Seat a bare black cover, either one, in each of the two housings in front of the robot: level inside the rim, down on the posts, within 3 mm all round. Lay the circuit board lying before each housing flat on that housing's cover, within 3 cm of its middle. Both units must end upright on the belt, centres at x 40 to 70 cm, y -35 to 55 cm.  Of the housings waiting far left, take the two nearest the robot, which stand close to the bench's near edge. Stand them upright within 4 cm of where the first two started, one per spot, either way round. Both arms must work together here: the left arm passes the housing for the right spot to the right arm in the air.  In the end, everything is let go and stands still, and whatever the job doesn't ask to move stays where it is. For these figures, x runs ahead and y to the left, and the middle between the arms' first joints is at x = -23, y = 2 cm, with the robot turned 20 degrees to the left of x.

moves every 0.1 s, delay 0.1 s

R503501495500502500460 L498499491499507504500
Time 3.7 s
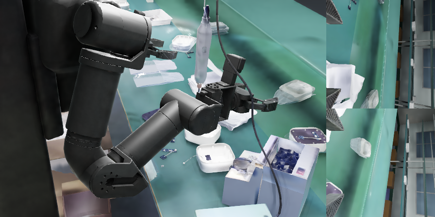C531 R576646517571524566568500427108e463641424 L510650610586526543544500410108e383641540

R506501490500504501460 L495499483497513508500
R508502486499506501460e506497488 L493494483498515508500
R508502485499506501460e510496483 L494494483498515508500e490490538
R507502485499505501462 L494495483499515509500e493489541
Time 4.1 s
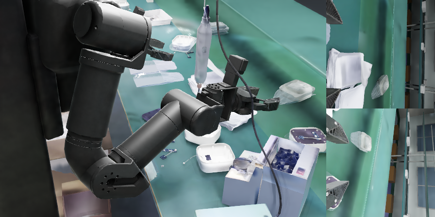C531 R579647513575526561563500422068e463641423 L509651602589537525527499404108e380639548

R508502483499506501472 L494494483500516509500
R510502480499508501484e505497490 L494494482500516509500
R511502479499508501494e509496486 L494494483501515509500
R512503477498508501500 L495494483501515509500
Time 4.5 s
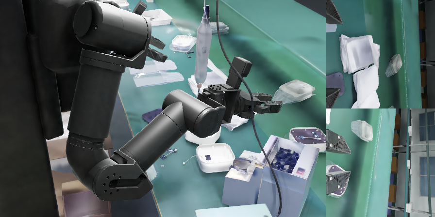C531 R582647506580527553555501417036e465640419 L506650594586550504505499400108e378634564

R514505474499510502500 L495495482501516509500
R515504472499511502500e506498495 L495495481502516509500
R517503470499512502500e510498492 L495496481503516509500
R511501481499507500500 L495496481503516509500
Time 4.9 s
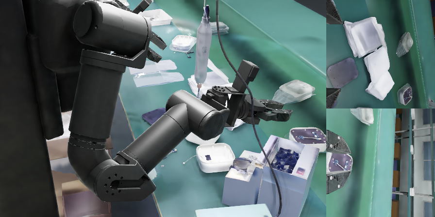C531 R588649496586531540542501409035e467639418 L503649586578561485482500402108e381628579

R504500494 L494497482504516509500
Re509495489 L494497482504516509500
Re511494486 L494498481504516509500
R499502500 L495497481505516508500e518468532
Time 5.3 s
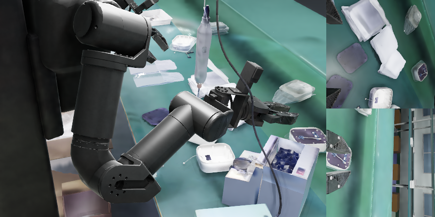C531 R590649493588530537538500408035e469638415 L501648578564572472460500408108e386618592

R499502501 L494497481506516508500e520467529
L495496483507516508500
Re510495489 L494497482506516508500
Re511494487 L498498491504509504500
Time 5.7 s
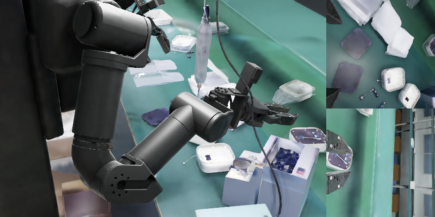C531 R590649493588531537539500408035e470638414 L498647569547581464440499420108e394607603

L498498492504508503500
L496499489505510504500
L496498489505510504500
L498498494503506502500
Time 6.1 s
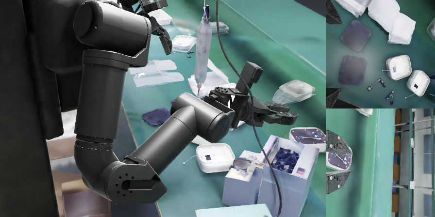C531 R590649493588531537539500408035e472637411 L496647565537585463430500429108e401602607

L499498495503505501500e508487506
Re506496493 L499499493503505502500e510486506
Re506496493 L499498494503506502500
L499499494503506502500
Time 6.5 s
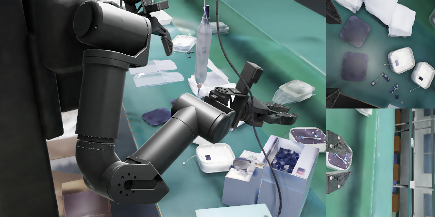C531 R590649493588531537539500408035e473636410 L496646562531588464424500435108e405597609

L498499493503506502500
L498499494502505502500
L500499497
hold
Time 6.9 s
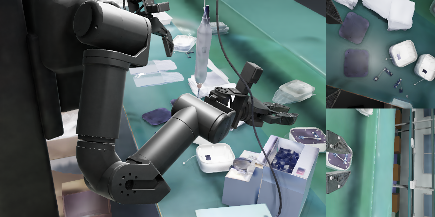C531 R590649493588531537539500408035e474636410 L495646560526590465420499440108e408594610

hold
hold
hold
L501506497499492498490
L502512496498483497490
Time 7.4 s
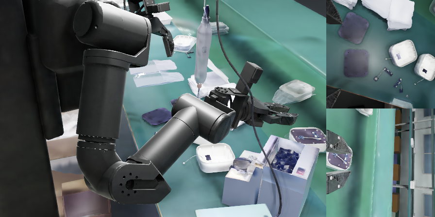C531 R590649493588531537539500408035e474635409 L496646560528590466421501438108e409595610

L498516492496481498491
L499516491495481498500
L501515497497479497500
L501516497497477497500
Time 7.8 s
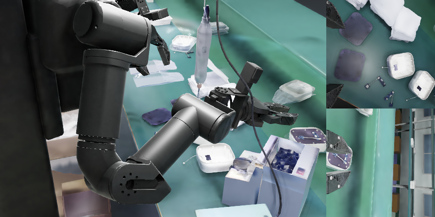C531 R590649493588531537539500408035e474635409 L496652558539587470438501422098e408605606

L500518495496476497500
L499519495496475497500e476514490
L498520494496475497500e471504495
L493523496498478499500
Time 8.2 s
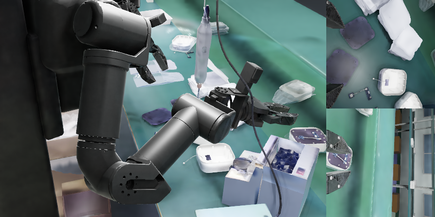C531 R590649493588531537539500408035e474635409 L498657557552583482465502406098e403612602

L494521492498481498500
L495520490498482498500
L496519491498482497500
L496518490498482497500
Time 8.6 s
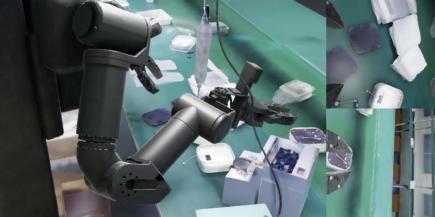C531 R590649493588531537539500408035e474635409 L498664556560580498494502400098e395617596

L495519490499482498500
L496518489499482497500
L497518489499481497500
L496519489498481497500
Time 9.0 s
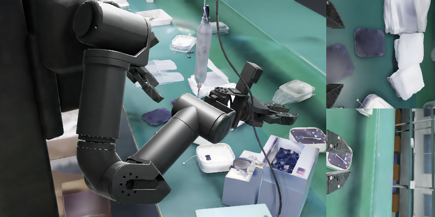C531 R590649493588531537539500408035e474635409 L498670554563576516522502402098e390626586

L496518489499483498500
L495516491500486499500
L497513492499489499500
L497508495499494500500
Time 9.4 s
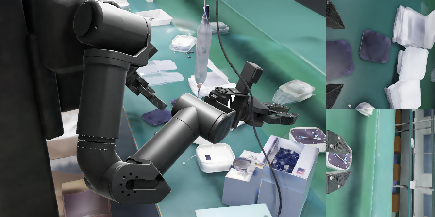C531 R590649493588531537539500408035e474635409 L498675552561573530544501410098e388634573

L498507496500495500500e495509478
L499507498501492499500e495511472
L497510496500491499500
L498509497500491499500
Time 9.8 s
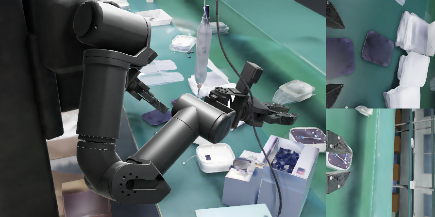C531 R590649493588531537539500408035e474635409 L498678551559572537553501415098e387638564

L498508496500493500500
L498505496499497501500e496504483
L498503498e496502489
L498501501
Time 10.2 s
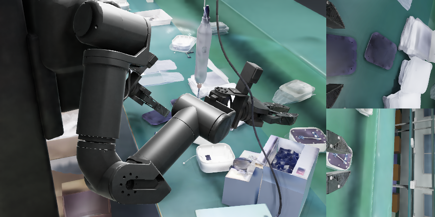C531 R590649493588531537539500408035e474635409 L498680550556572541559500419098e386640558

hold
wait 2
L499508500
L499517499
L498519499
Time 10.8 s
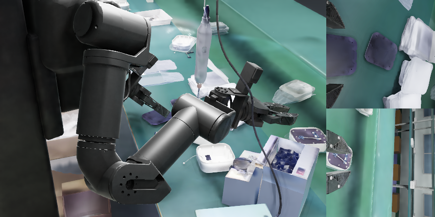C531 R590649493588531537539500408035e474635409 L498682550557572541559500419098e385640557

L498515499e494501490
L498510500e494501488
L498508500
L499504500500500500472
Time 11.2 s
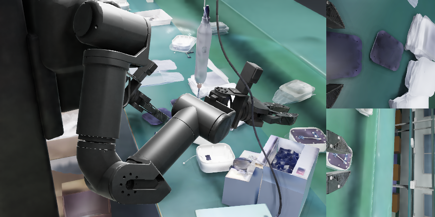C531 R590649493588531537539500408035e474635409 L498687550556572541559500419098e384640554

L500501500500500500472
L499501500500500500476
L499502500500500500488
L499502500500500500488
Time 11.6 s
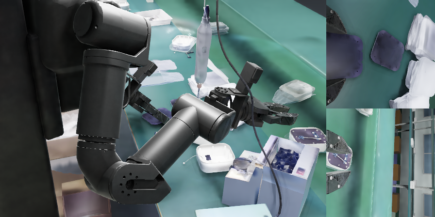C531 R590649493588531537539500408035e474635409 L498687550557571541559500419082e384640554

L499502500500500501488
L499501500
hold
L499492500
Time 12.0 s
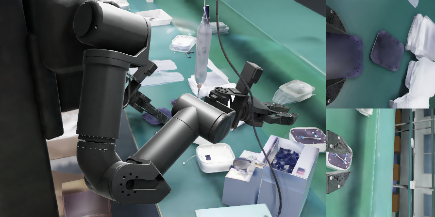C531 R590649493588531537539500408035e474635409 L498687550557572541559500419083e384640554

L499483500e499502491
L506473497500505499490e502502493
L510469494500508498490
L514476492500513498490
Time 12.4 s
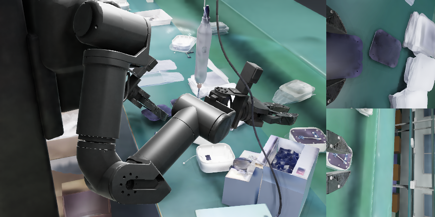C531 R590649493588531537539500408035e474635409 L498682548557573537554501416083e384640553

L518484490501517498490
L518489492501518498490
L518490490501517498490e515499519
L518490491501517498490e517499518
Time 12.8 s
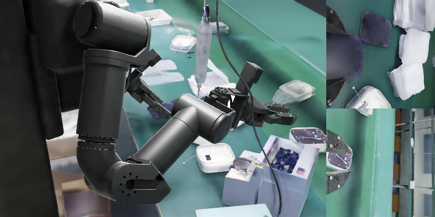C531 R590649493588531537539500408035e474635409 L503678543565573522532500405083e389640561

L518491489500518499490
L518491492501518499490
L518491492501517498490
L517491490501518498490
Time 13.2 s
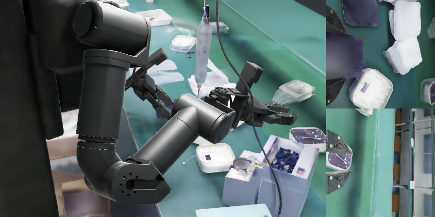C531 R590649493588531537539500408035e474635409 L509676538569573504507499400083e396639569

L517492489501518499490
L518492490501518499490
L517492489501518498490
L512493496502510498490
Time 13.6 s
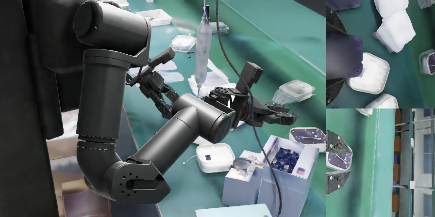C531 R590649493588531537539500408035e474635409 L515674532567572485480498402082e405635578

L510494496502509499490
L510495491500511499490
L512493494501511498490
L508495497501506499490
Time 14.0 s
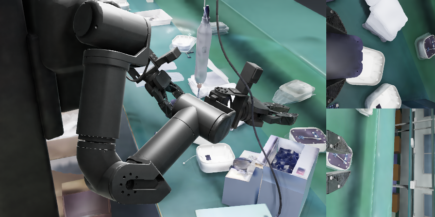C531 R590649493588531537539500408035e474635409 L518673529565572475465499406082e411631583

L508495498501505499490
L507495494500507499490
L508494495501507499490
L508495496501507499490
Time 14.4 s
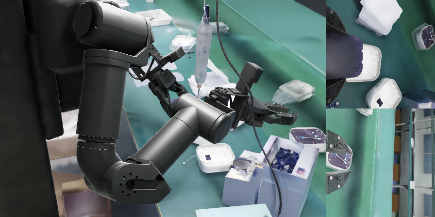C531 R590649493588531537539500408035e474635409 L520673527562572470457499410082e415629587

L508495495500507498490
L507495497500504498490
L504497500
L503497499
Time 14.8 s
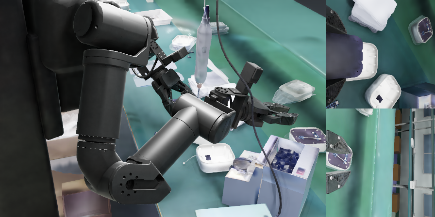C531 R590649493588531537539500408035e474635409 L522672526560572466451500413082e418626589

L502496498
L502496498
L502497499
L501498500
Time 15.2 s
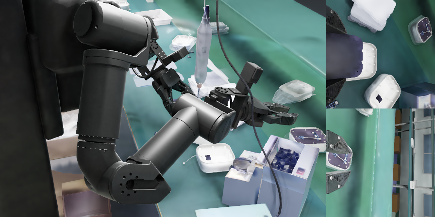C531 R590649493588531537539500408035e474635409 L523672526560572466450500413082e419626589

hold
hold
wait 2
L508501493
L516502486
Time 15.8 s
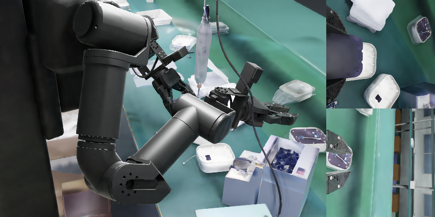C531 R590649493588531537539500408035e474635409 L523671526561572466450500413082e419626588

L511503488
L509504491
L511504491
L511503489500501501490
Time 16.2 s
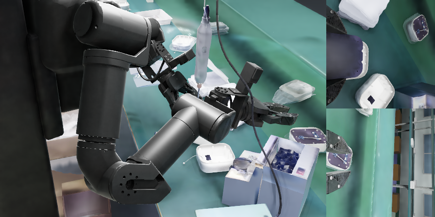C531 R590649493588531537539500408035e474635409 L529672521561571465450500413082e425628585

L507503494
L504505496
L503507496
L503508495
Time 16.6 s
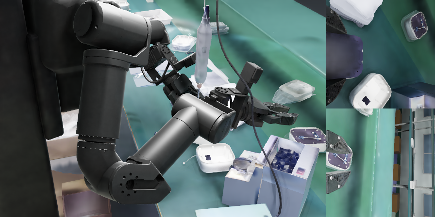C531 R590649493588531537539500408035e474635409 L532673519560572465450500413082e428629583

L503507496
L502507496
L503507496
L502505497
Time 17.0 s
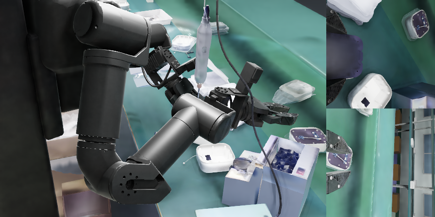C531 R590649493588531537539500408035e474635409 L533676518560572465450500413082e429629582

L500502498
hold
hold
hold
L500500499500501500517
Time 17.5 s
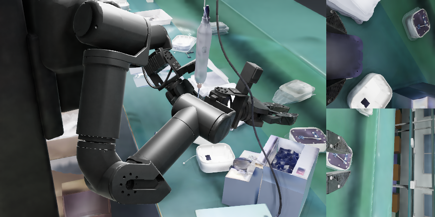C531 R590649493588531537539500408035e474635409 L533677517560572465450500414083e430629582

L500500499500501500517
L500501501500500500514
L500501501500500500506
L499493501
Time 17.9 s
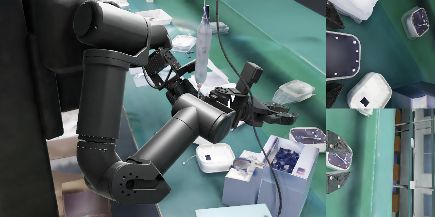C531 R590649493588531537539500408035e474635409 L534676517560572465449500414098e430629582

L499484500
L489481500499493497500
L479482500497488494500
L464499497495486494460
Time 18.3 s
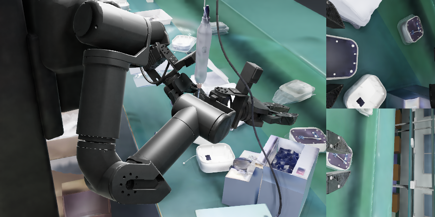C531 R590649493588531537539500408035e474635409 L531671518565570469455502411098e426631580

L465506499496484493460
L474508496497491498466
L476507494497492498483
L479504500498489495500
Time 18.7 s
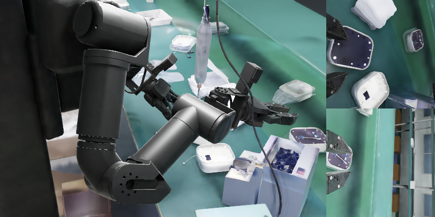C531 R590649493588531537539500408035e474635409 L521671518575563479472501404061e408636576

L473510495498491497500
L483506496498495499500
L488507497499497499500
L491507500500496498500
